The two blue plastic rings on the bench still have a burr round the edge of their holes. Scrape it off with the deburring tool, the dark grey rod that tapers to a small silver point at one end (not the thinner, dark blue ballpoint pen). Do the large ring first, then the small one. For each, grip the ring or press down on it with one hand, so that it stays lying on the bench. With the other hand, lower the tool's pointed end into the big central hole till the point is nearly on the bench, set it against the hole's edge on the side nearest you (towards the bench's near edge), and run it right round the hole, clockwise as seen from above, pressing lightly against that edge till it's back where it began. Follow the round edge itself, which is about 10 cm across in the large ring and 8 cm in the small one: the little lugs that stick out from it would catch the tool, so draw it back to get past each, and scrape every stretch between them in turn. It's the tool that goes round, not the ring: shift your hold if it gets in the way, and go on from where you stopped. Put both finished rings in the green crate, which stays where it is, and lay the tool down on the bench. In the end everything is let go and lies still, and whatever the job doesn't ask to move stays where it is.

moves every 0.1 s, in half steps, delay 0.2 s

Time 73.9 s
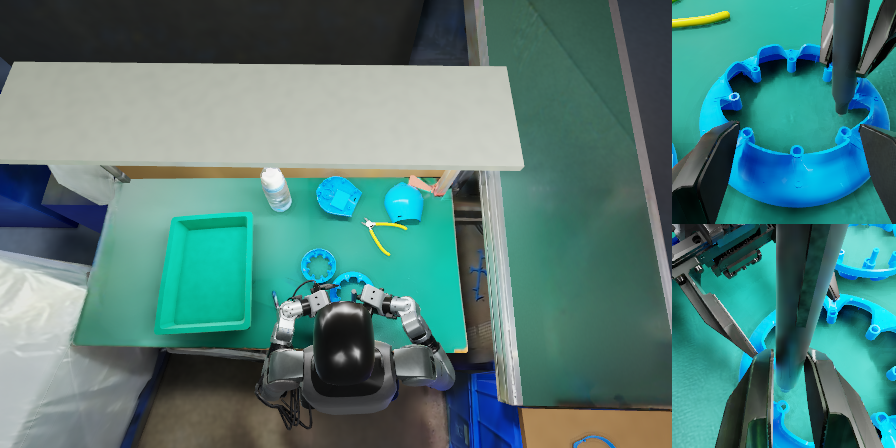C570 R510772288418555518530515594015e567750241 L504777293589537527529502404069e457757233

R501502492 L483538492485494511500
R502502496 L483538492485494511500
R502502496 L483538492485494511500
R502502498 L482538494485494511500
R502502498 L483538492485494511500
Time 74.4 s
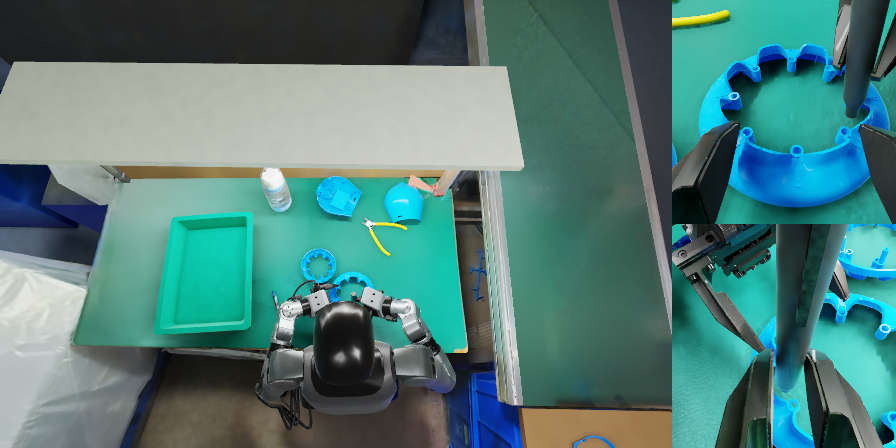C570 R510771287418554517530516594015e568749239 L504777293589537527529501404069e457757233

L483538492485494511500
L483538492485494511500
L483538492485494511500
L482538494485494511500
R500500496 L481540492483494510500
R501500494502500502490 L481542490481494510500
R501500492 L481542488479494510500
R501500492 L481544486477494510500
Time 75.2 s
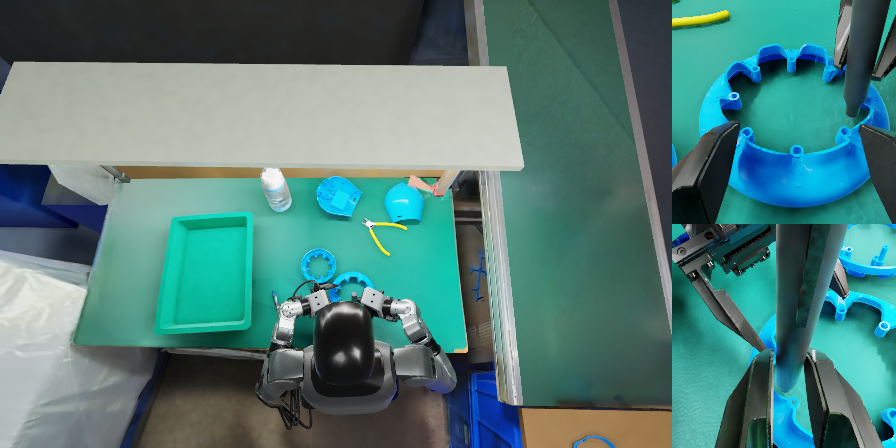C570 R510772287418554518530515594015e568749239 L504777293589537527529501404069e457757233

R501500492 L481544486477494510500
R499500494 L481544486479494510500
R499500494 L481544486479494510500
R499500494 L481544488479494510500
R499500494 L481544486479494510500
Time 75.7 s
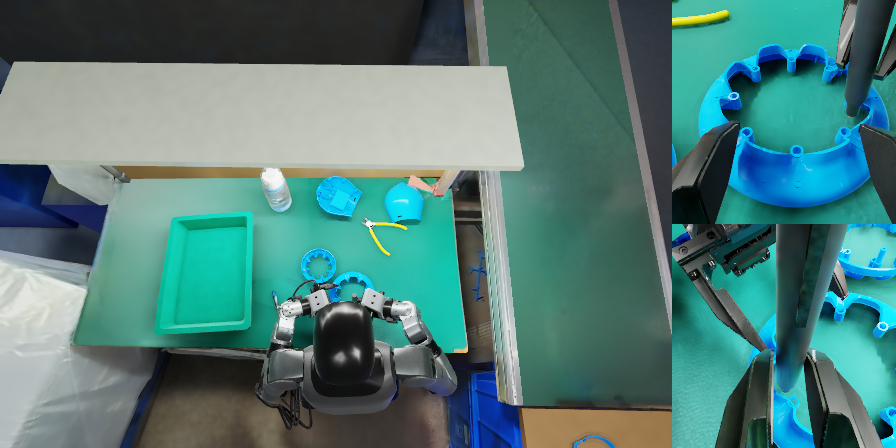C570 R510771286418554519531513594015e568749237 L504777293589537527529501404069e457757233

R499500494 L481544486479494512500
R499500494 L481544486479494512500
R498500496 L481544488479494512500
R498500496 L481544488479494512500
R499500494 L479546486479494512500
R494500495498500504490 L479546486479494512500
R490500497 L479548486479494512500
R486500497499500506490 L479548486479494512500
R482500498499500508490 L479548486479494512500
R480500500499500508490 L479548486479494512500
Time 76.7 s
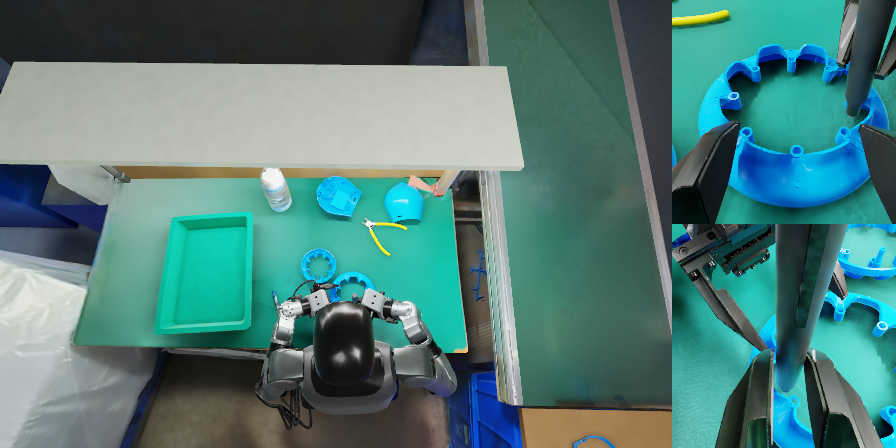C570 R510771286418553520531513594015e568749237 L504777293589537527529500404069e457757233

R482498500499500508490 L479548486479494512500
R486498497499498506490 L479548486479494512500
R488498497 L479548486477494514500
R490498495 L479548486477494514500
R490498495 L479548486477494514500
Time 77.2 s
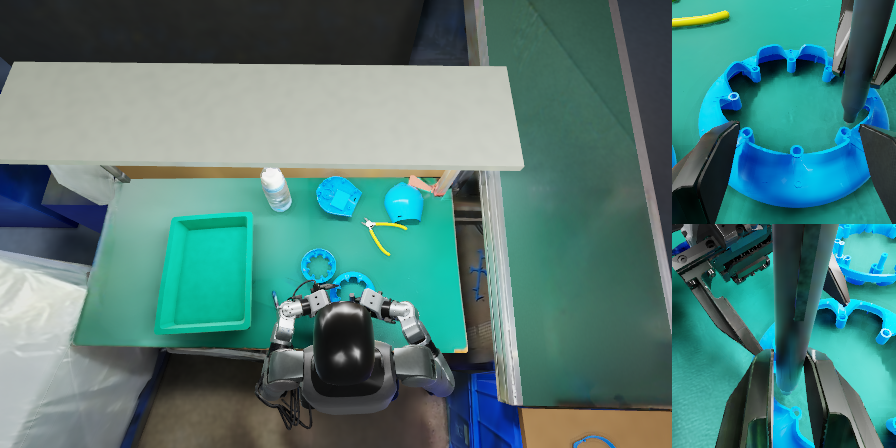C570 R508772287417551520532514594014e567750237 L504778293589537527528501404069e457757233

R490498497 L479548486479494512500
R490498497 L479546486479494512500
R490498497 L479548486479494512500
R490498497 L479548486479494512500
R490500497497500508490 L479548486479494512500
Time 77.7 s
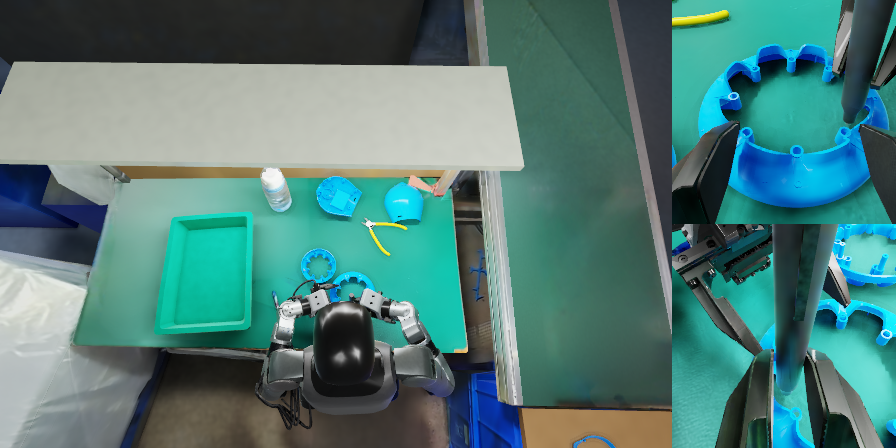C570 R508772287416551520531514594014e566750237 L504777293589537527528500404069e457757233

R490500499497502512490 L479546486479494512500
R492500501497502512490 L479548486479494512500
R494498503499502508490 L479548486479494512500
R494498501 L479548486479494512500
R494496501 L479548486477494514500
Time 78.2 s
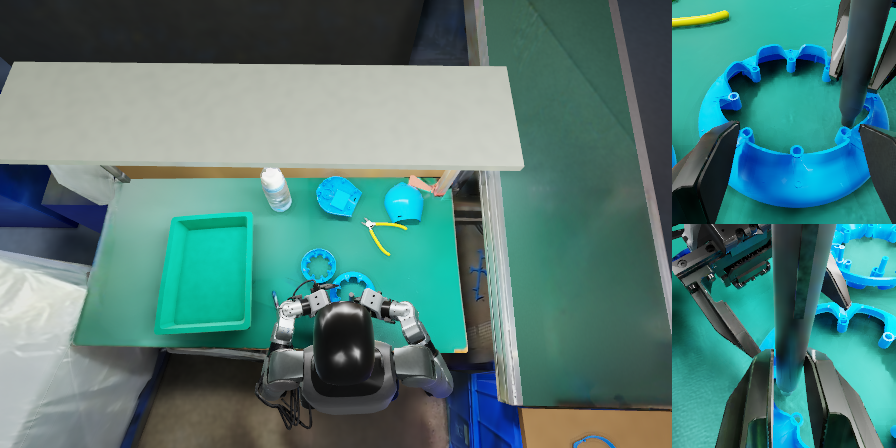C570 R508772287415548521531515594014e566750236 L504778293589537526528501404069e457757233

R494496501 L479548486477494514500
R494496501 L479548486477494514500
R494498501 L479548486479494512500
R496498500 L479548486479494512500
L479548486479494512500
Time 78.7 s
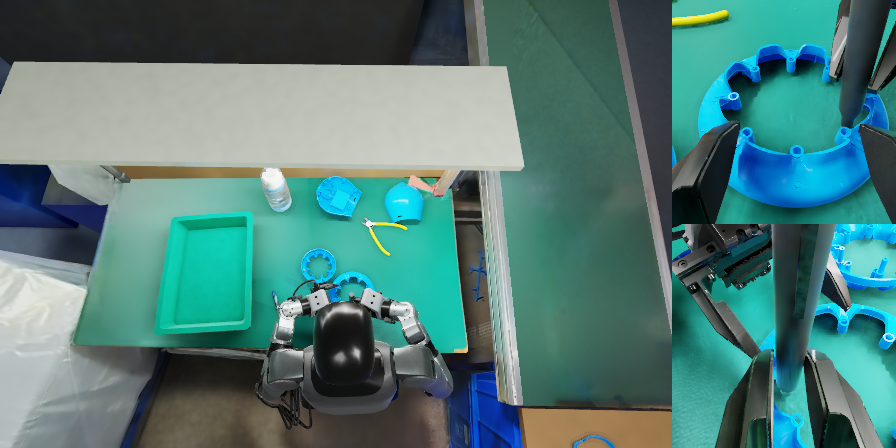C570 R508772287415548521531516594014e566750236 L504777293589537526528500404069e457757233

L479548486479494512500
L479546486479494512500
L479548486479494514500
R503500510 L479548486477494514500
R508500523 L479548486477494512500
R507500529500500504490 L479548486479494512500
R505500533503504506490 L479548486479494512500
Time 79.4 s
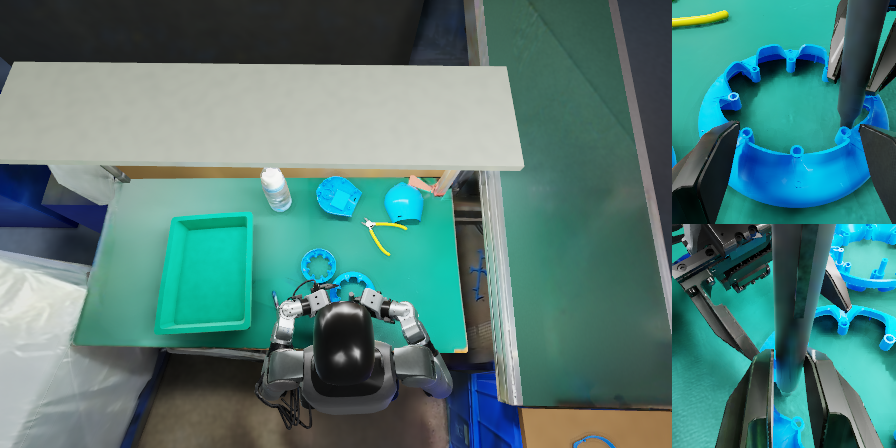C570 R507772287414546520531517594014e565750236 L504777293589537526528500404069e457758233

R497498530509508507490 L479548486479494512500
R492498523511508509490 L479548486479494512500
R487498511512506505490 L479548486479494512500
R488502499508504501490 L479548486477494514500
R491502493504504496490 L479548486477494514500
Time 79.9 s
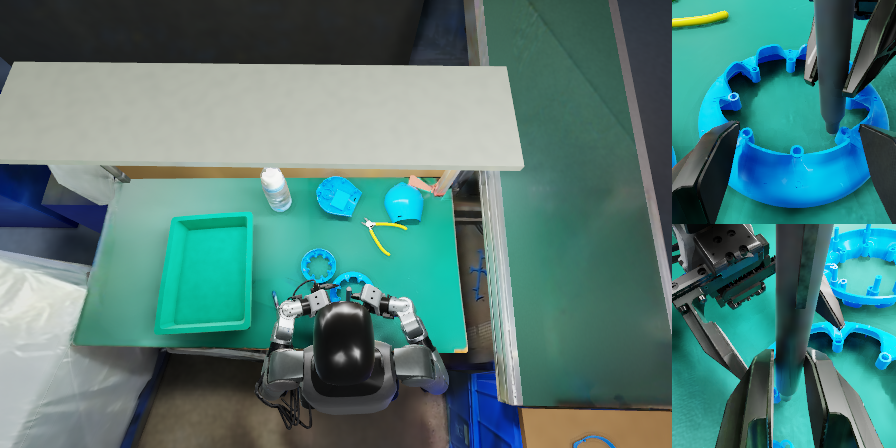C570 R505771290410539520529519594014e564751238 L504777293589537526528501404069e457758233

R493502491502502496490 L479548486477494514500
R494504495 L479548486479494512500
R496504498 L479546486479492512500
R496504502502500498490 L479548486479492512500
R495506506502500500490 L479548486479492512500
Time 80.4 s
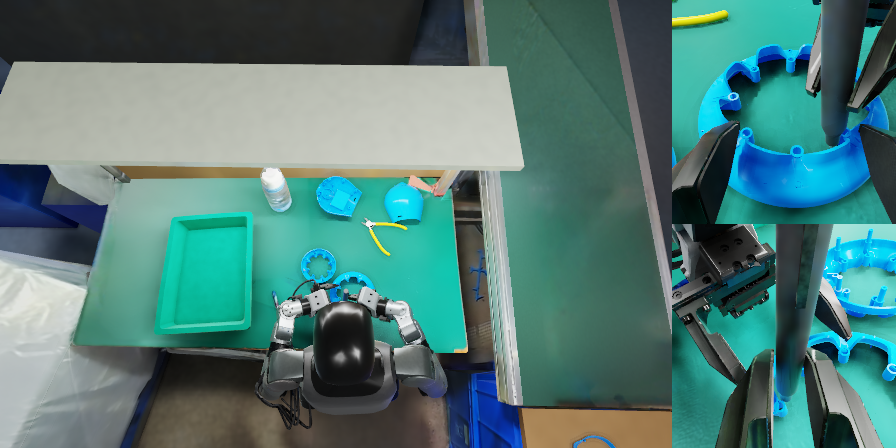C570 R503771289410538523531516594014e562752236 L504777293589537526528500404069e457758233

R493504507504502500490 L479548486479494512500
R493504511504502500490 L479548486479494512500
R495504512506502501490 L479548486479494512500
R497504514 L479548486479492514500
R499504512 L479548486479492514500
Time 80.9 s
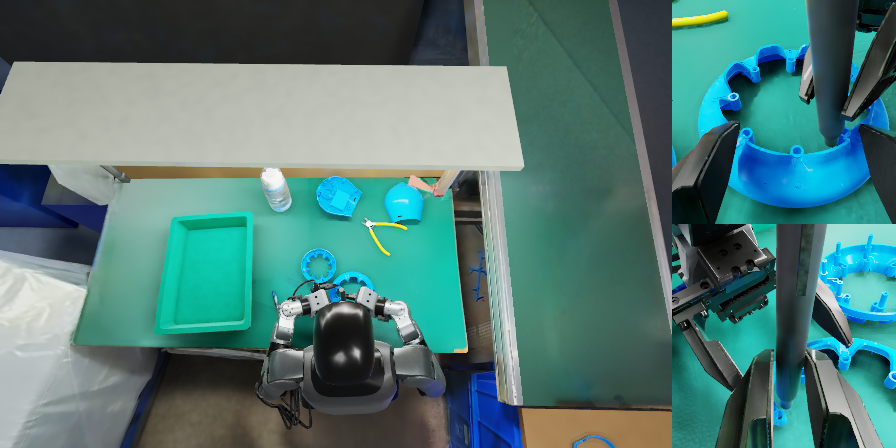C570 R502771290410536524531515594014e562752236 L504777293589537526528501404069e457758233

R501504512 L479548486479492514500
R503502510 L479548486479494512500
R503502510 L479548486479494512500
R503502510 L479548486479492512500
R503502508 L479548486477492512500
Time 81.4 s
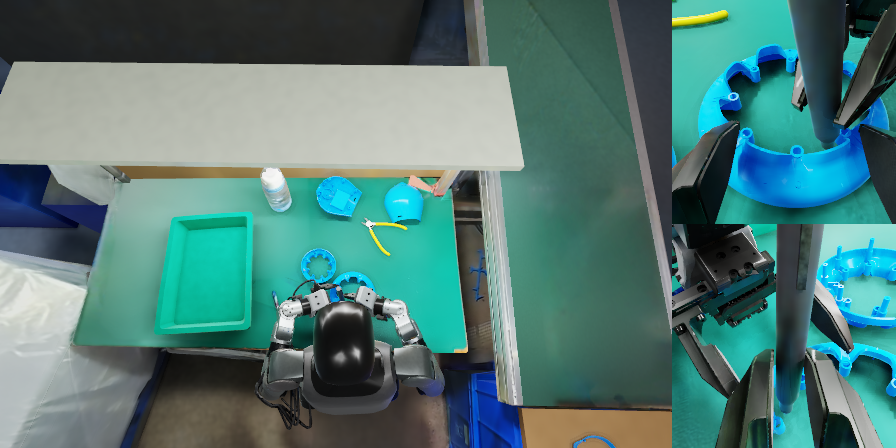C570 R501771290409535524530515594014e561752237 L504777293589537526528501404069e457758233

R505502509 L479548486477492512500
R505502507 L479548486477492512500
R503502506 L479548486479494512500
R504500504 L479548486479494512500
R502500502 L479546486479492512500
L479548486477492512500
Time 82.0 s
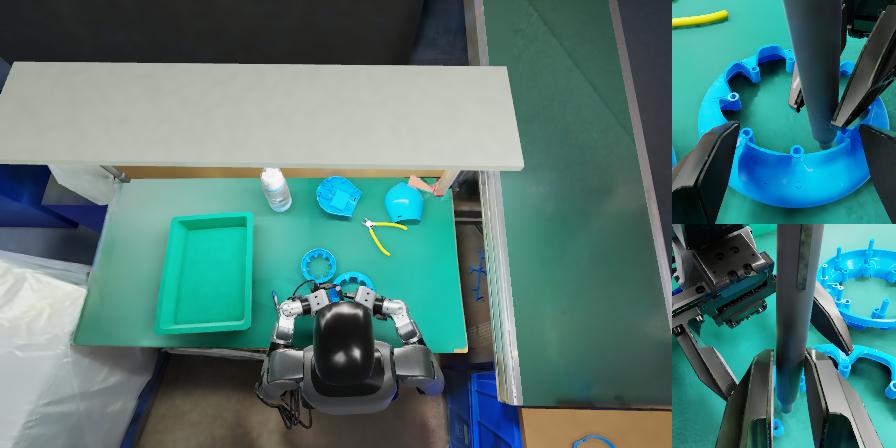C570 R501771291409535524530514594014e561753237 L504778293589537526528501404069e457758233

L479546486479492512500
L479548486479492512500
R508500501505500513490 L479548486479494512500
R514502499508502525490 L479548486477494512500
R512502497506502523490 L479548486477492512500
R506496497503500514490 L479548486477492512500
R499494494499498506490 L479546486479492512500
R495498489 L479548486479492512500
